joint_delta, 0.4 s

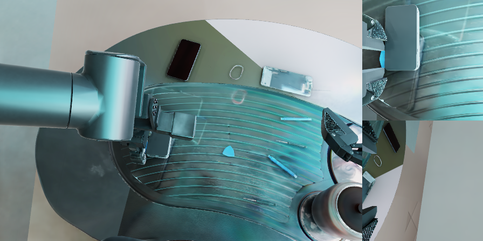R joints 28 -16 -54 -160 -42 58 26, 377 -335 229, 94 25 -25, 27 -96 5, 82. L joints -113 22 -120 -115 66 59 -28, 375 73 25, 0 -1 -100, -97 22 0, 30. Camera 156 -5 706, 38 -3 -92, -8 -100 0

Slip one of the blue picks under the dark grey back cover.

R515435510496512520519492 L499502499497497498499515
